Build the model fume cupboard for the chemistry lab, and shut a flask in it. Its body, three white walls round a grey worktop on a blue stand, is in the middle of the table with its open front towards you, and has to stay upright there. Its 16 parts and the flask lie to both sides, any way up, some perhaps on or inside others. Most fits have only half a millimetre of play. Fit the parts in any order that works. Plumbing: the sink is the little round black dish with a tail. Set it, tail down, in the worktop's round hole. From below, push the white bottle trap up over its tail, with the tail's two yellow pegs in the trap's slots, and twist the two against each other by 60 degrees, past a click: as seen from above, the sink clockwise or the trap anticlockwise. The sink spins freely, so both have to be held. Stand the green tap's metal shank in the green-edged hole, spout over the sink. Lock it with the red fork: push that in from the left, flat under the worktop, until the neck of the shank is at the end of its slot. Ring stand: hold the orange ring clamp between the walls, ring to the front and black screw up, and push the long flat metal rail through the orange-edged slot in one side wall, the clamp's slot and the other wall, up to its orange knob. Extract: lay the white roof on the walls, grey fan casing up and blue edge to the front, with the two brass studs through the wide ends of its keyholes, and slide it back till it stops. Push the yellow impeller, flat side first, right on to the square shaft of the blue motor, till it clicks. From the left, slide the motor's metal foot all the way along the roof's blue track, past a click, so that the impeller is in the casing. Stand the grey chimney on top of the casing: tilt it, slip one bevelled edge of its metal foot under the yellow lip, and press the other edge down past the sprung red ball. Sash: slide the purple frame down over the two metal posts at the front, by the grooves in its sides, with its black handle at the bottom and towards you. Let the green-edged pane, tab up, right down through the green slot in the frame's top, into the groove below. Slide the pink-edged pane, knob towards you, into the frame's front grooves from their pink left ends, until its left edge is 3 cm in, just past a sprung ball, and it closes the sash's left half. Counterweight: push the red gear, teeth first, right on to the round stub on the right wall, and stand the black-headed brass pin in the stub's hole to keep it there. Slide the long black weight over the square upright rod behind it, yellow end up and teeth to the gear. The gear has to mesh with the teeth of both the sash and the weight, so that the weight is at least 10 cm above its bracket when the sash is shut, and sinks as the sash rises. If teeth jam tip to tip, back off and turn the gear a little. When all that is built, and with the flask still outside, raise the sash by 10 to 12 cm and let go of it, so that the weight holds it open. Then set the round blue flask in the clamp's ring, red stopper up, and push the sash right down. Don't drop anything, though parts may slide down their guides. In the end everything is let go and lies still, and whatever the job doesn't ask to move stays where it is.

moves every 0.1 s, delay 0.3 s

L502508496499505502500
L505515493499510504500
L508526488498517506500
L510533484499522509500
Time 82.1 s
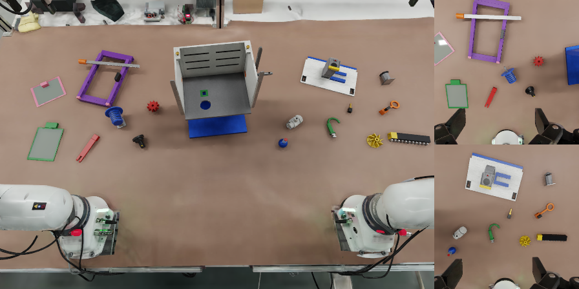C569 R645614394501599487600498494086e637564288 L382609385500600492600499494086e374562273

L510537480499525511500
L509538475499526511500
L508537472500527511500
L506536472500528511500
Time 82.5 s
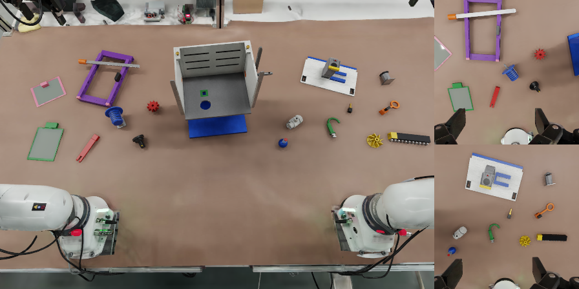C569 R645614394501599487600498494086e637564288 L386616384495599489598503479086e374562272

L505536472500528511500
L505536472500528512500
L505536473500528512500
L505535474500528511500
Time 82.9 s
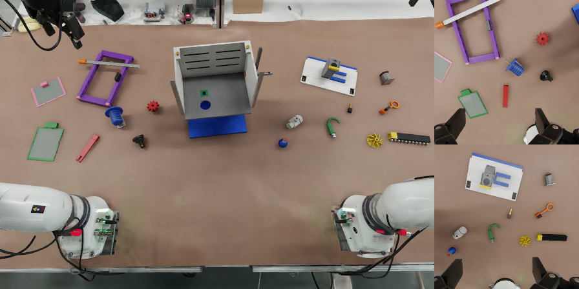C569 R645614394501599487600498494086e637564288 L390629378483598489589510455086e375562268

L505535475500528511500
L505534476500528511500
L505534476500528511495
L505533476500528511495
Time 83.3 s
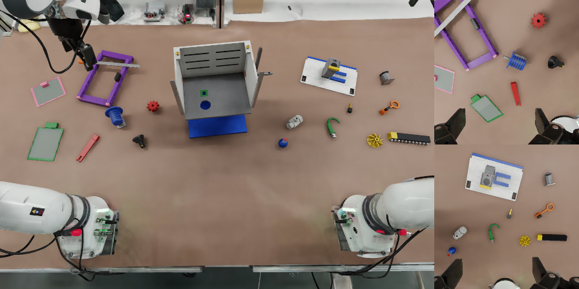C569 R645614394501599487600498494086e637564288 L394641372471595493572517433086e375562263

L505533477500528511495
L505533477500528510500
L505532478500529510500
L505532478500529510500
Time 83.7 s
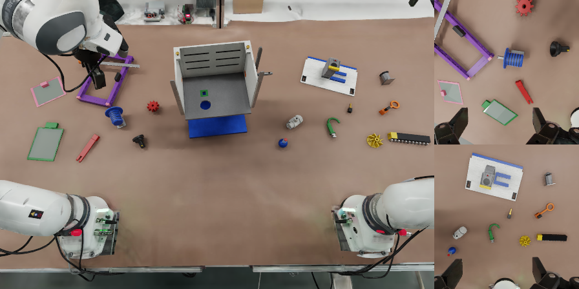C569 R645614394501599487600498494086e637564288 L397654366461592499550520416081e375562259

L505531479500529510500
L506531479500529510500
L506531480500528510500
L506531480500528510500
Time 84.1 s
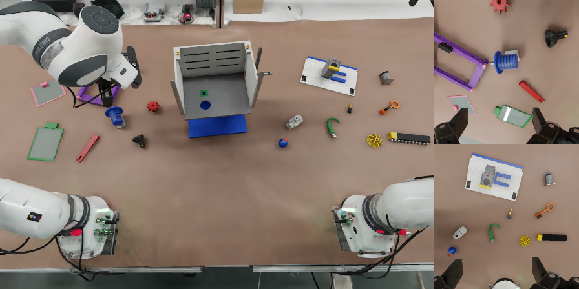C569 R645614394501599487600498494086e637564288 L401668360453588509520521404081e375562257

L507531481500529510500
L508531481500529510500
L509532482500529510500
L510533482499528511500
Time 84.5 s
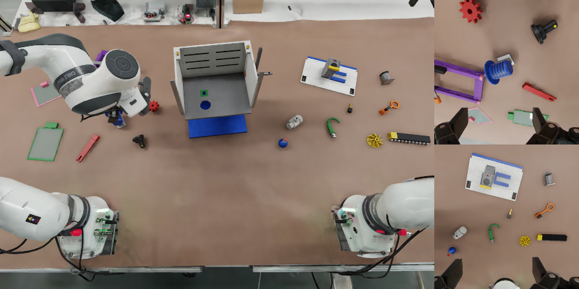C569 R645614394501599487600498494086e637564288 L405679354449584521492519402081e375562256

L511535483498528511500
L513538484497528510500
L514540484497528510495
L515542483497527510495
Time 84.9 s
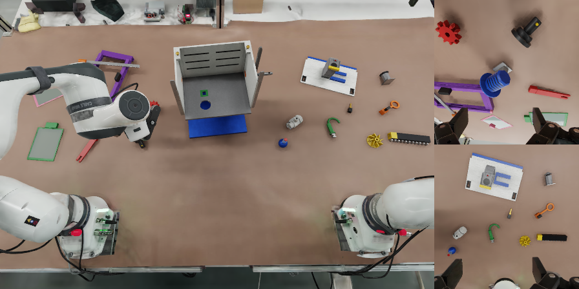C569 R645614394501599487600498494086e637564288 L407688349449579533467517407081e376562256

L515542482497526510495
L516540483497524508500
L513532487498518506500
L511527489498515505500
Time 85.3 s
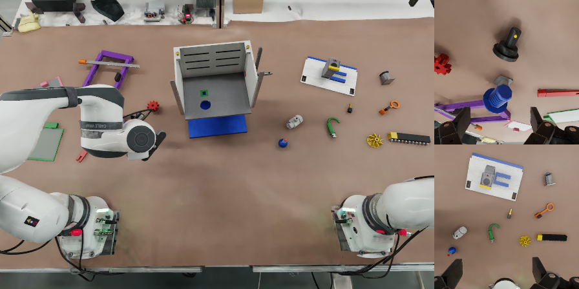C569 R645614394501599487600498494086e637564288 L411700343452574547438509422076e380562261

L510522491498513504500
L510519492499512503500
L509516493500511503500
L508514495500509502500
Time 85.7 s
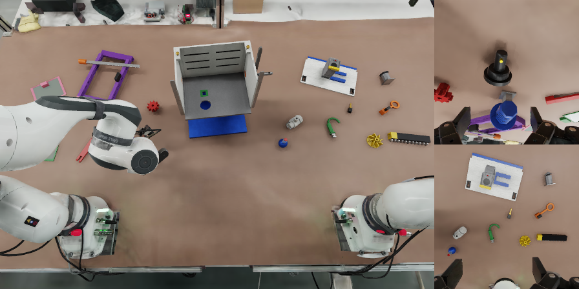C569 R645614394501599487600498494086e637564288 L413709339455572553425502434076e385563269

L507512495500507502500
L506510496500506502500
L506509497501506502500
L507509498501507502500
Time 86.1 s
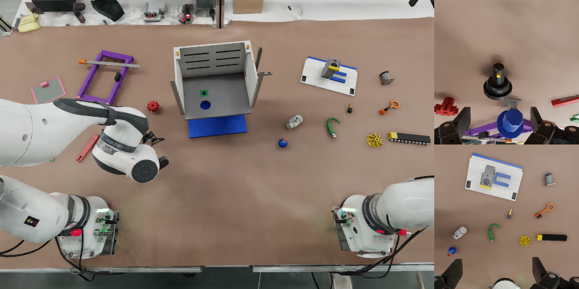C569 R645614394501599487600498494086e637564288 L415713338458572555419499441076e387563273

L507507498502506501500
L505505499502504501500
L504502500502502501500
L504500502
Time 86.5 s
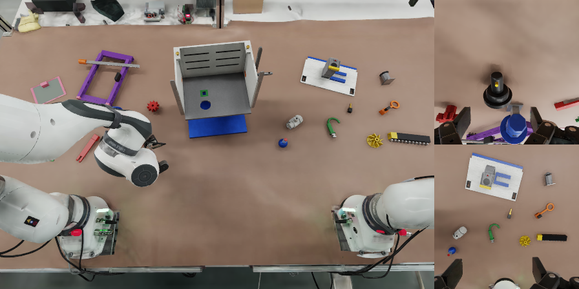C569 R645614394501599487600498494086e637564288 L415716336460572556416496446076e388564276

L504499503
L505499503503501500500
L505499502
L504500501
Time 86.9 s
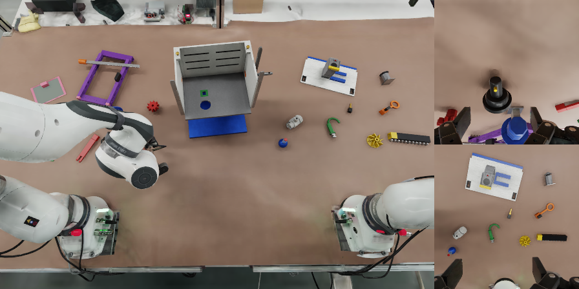C569 R645614394501599487600498494086e637564288 L415717336460572557415495447076e389564278

L502501501
hold
hold
hold
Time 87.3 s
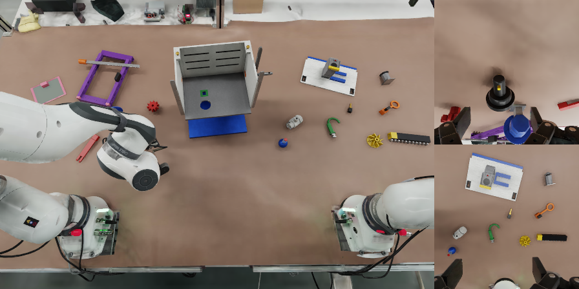C569 R645614394501599487600498494086e637564288 L417717336461571559415497448076e390564278

hold
hold
hold
L495507508500501499500
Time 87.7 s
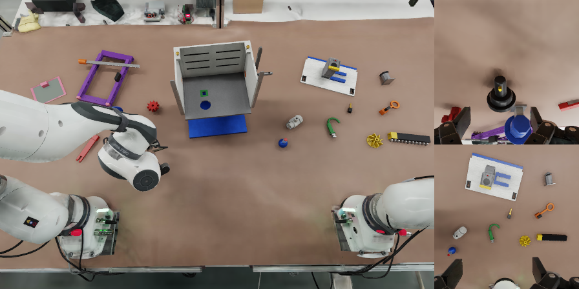C569 R645614394501599487600498494086e637564288 L417717336461571559415497448076e390565279

L491515516
L490516513
L488521513497499500500
L490522513497499500500
L491520514
L492519512
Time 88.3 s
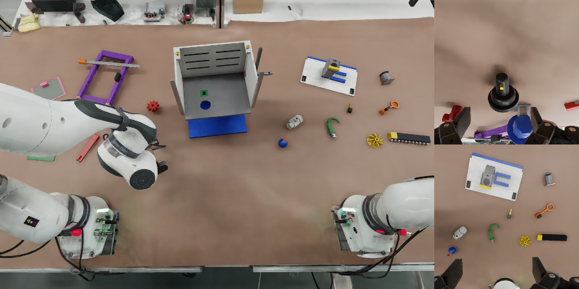C569 R645614394501599487600498494086e637564288 L415719340463570561414499450076e391565283

L494514507
L495511506
L496509505
L495508506
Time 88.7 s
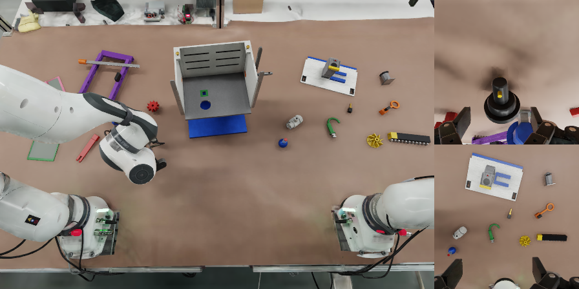C569 R645614394501599487600498494086e637564288 L413724344463570561414498450076e392568290

L494508506
L494509506
L494509505
L495507503
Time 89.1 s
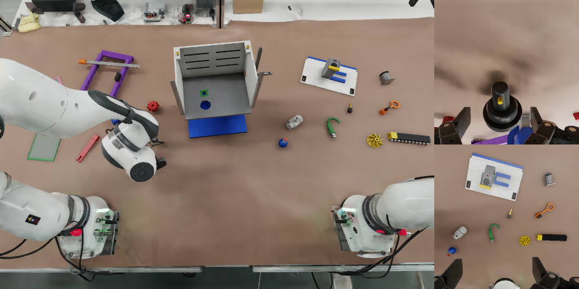C569 R645614394501599487600498494086e637564288 L412726346463571560414498450076e393570295

L496505502
L497503501
L498502500
L498501500
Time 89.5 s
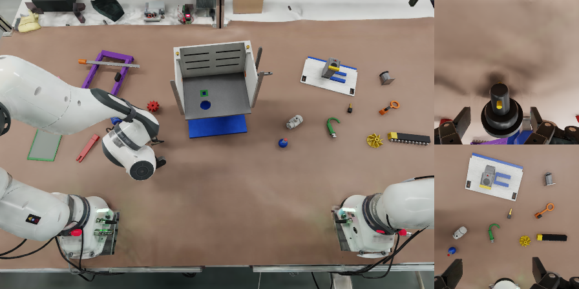C569 R645614394501599487600498494086e637564288 L411728347463571560414498449076e393571297

L497501500
L497501500
L498501499
hold
L501501498
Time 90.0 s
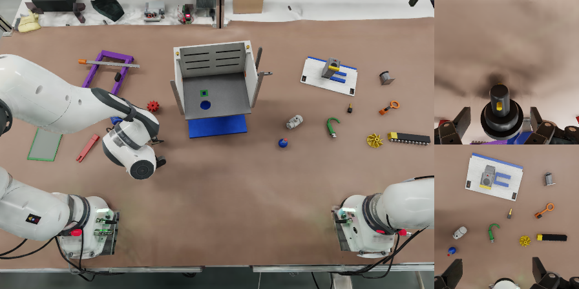C569 R645614394501599487600498494086e637564288 L411728347463571560414498449076e393571298

L502500498
L502500498
hold
hold
hold
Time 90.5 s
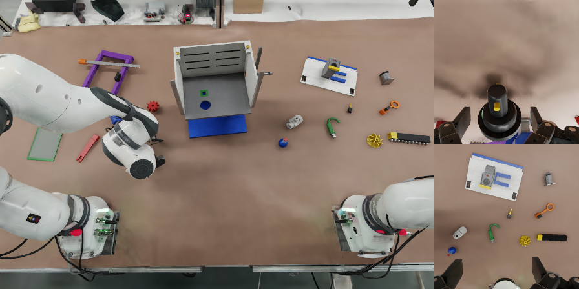C569 R645614394501599487600498494086e637564288 L411729347462571560414498449076e393571298

hold
hold
L499499500500500500460
L499499500500500500460
L499499500500500500460
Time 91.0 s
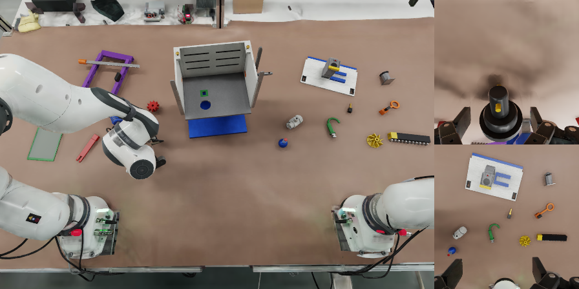C569 R645614394501599487600498494086e637564288 L411729347463571559414498449076e393571298

L499499500500500500460
L499499500500500500460
L499499500500500500460
L499499500500500500460
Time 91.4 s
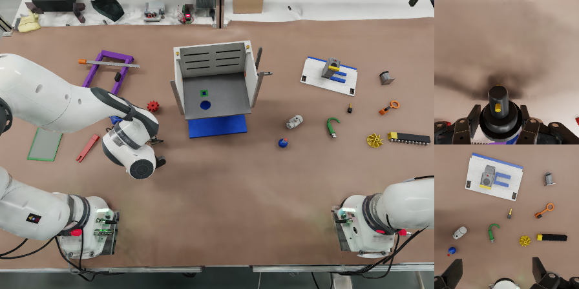C569 R645614394501599487600498494086e637564288 L411729347463571559414498449052e393571298

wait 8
L499487500
L499474500500499500490
L500465497502491498490
L500457495505484496490
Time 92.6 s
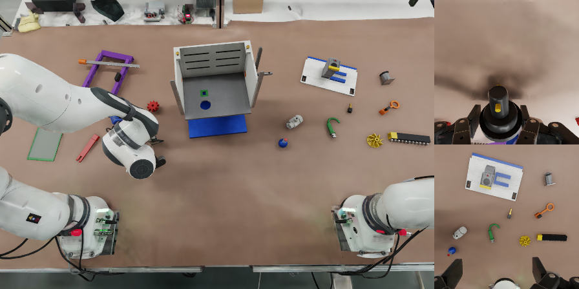C569 R645614394501599487600498494086e637564288 L411729347463571559414498449052e393571298

L501454493508479495490
L501455490508477494490
L501457488508476494490
L500458488508475494490
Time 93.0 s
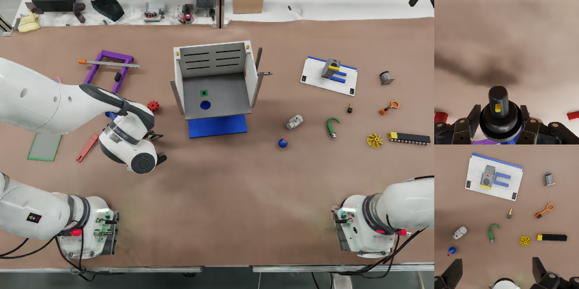C569 R645614394501599487600498494086e637564288 L411722346458573554421501438052e390567290

L500459487509475495490
L501459487509475495490
L503460486508475495490
L505460486508474494490
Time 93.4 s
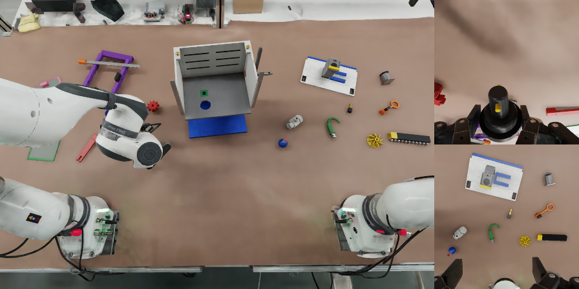C569 R645614394501599487600498494086e637564288 L411712344451574546441510420052e387564278

L506460487508474494490
L507460487508473494490
L508461485508473494490
L508461484507472494490
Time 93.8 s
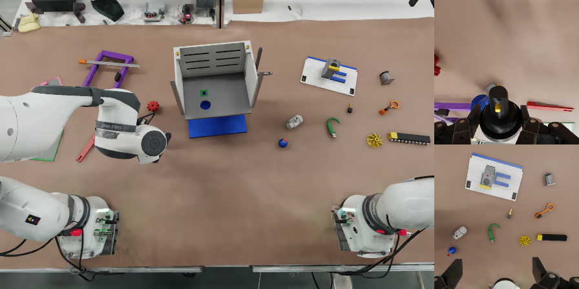C569 R645614394501599487600498494086e637564288 L411704341445574538460517410052e385563269

L509462482507472493490
L509462482506472493490
L509462481505472493490
L509462480504471494490
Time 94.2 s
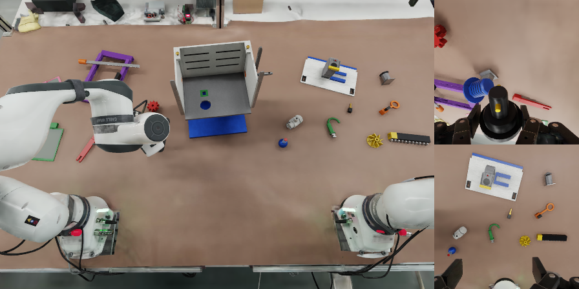C569 R645614394501599487600498494086e637564288 L411693339441576527490526404052e381562261

L510462480503471494490
L511462479502471493490
L511462479502471493490
L511462479501471493490
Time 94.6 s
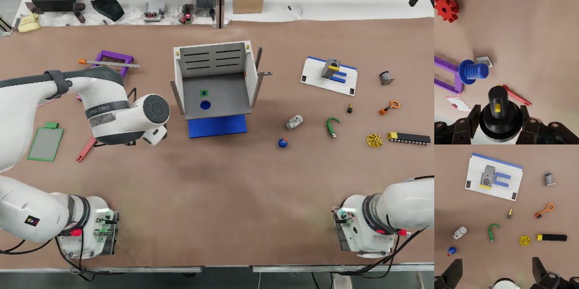C569 R645614394501599487600498494086e637564288 L412684337440578517514531406052e379562256

L510462479501471493490
L510462479500470493490
L510462479500470493490
L511462480500470493490
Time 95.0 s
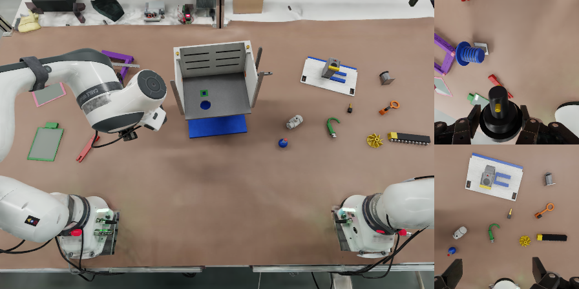C569 R645614394501599487600498494086e637564288 L413674333443582502544533416052e377563253

L512461479499471493490
L512461479499471493490
L513461479499471492490
L513461479499471492490
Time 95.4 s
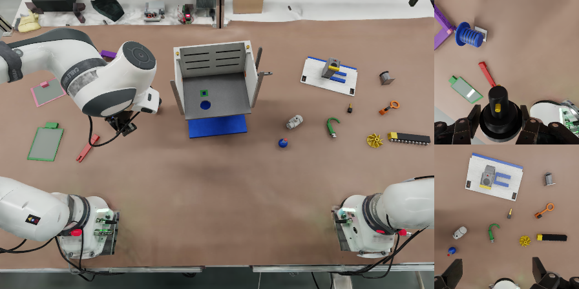C569 R645614394501599487600498494086e637564288 L413664330450586489568531433052e376563250

L516462481499471492490
L518463483498471492490
L524466487496471492490
L527468490495471492490
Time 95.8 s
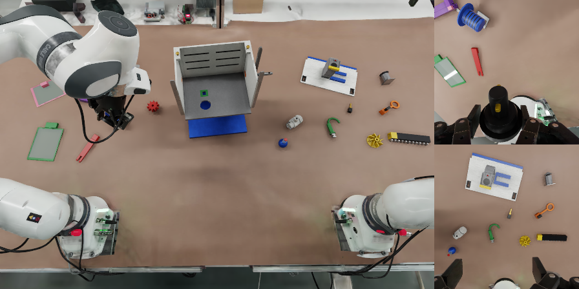C569 R645614394501599487600498494086e637564288 L415655327460589478585527456052e375564247

L533471495493472492490
L537473498492472492490
L541475502491472492490
L544477506489472492490
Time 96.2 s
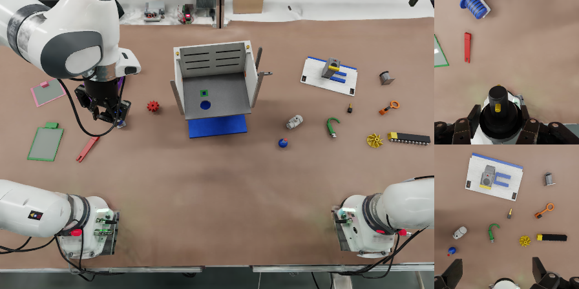C569 R645614394501599487600498494086e637564288 L419647326474592470596521482052e376564247

L545478508488473492490
L546477509487473491490
L546477510487473491490
L546476509487473491490
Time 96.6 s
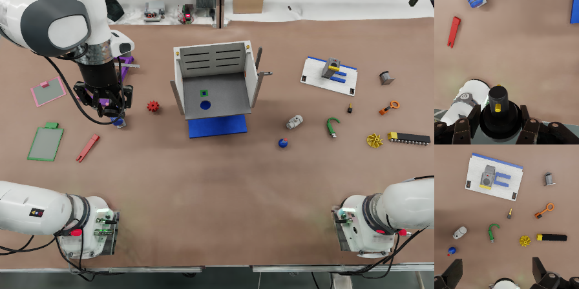C569 R645614394501599487600498494086e637564288 L427641328491593463599513509052e377563250

R488498497499501501500 L546475509486474491490
R476496494499502503500 L546474509485475491490
R462493491498503505500 L543475508485477491490
R452490488497504506500 L540476507485480491490
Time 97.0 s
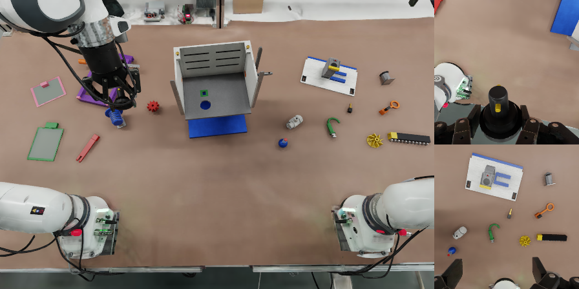C569 R645614394501599487600498494086e637564288 L436638332507591459595507532052e378562255

R451488486497504506500 L536478506486483492490
R451486485497504507500 L536478505486485492490
R450485485498504507500 L536478506486485492490
R450484484498504507500 L537478506485485491490
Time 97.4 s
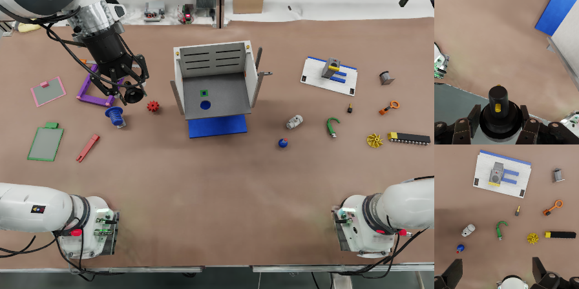C569 R636614393498599485600501493086e636564288 L444633336525586455585503553052e379562259

R450484483498504507500 L536479508485486491490
R449483482497505507500 L536480509485486491490
R450484482497505507500 L537480510486486491490
R450484483497505507500 L537479510486486490490
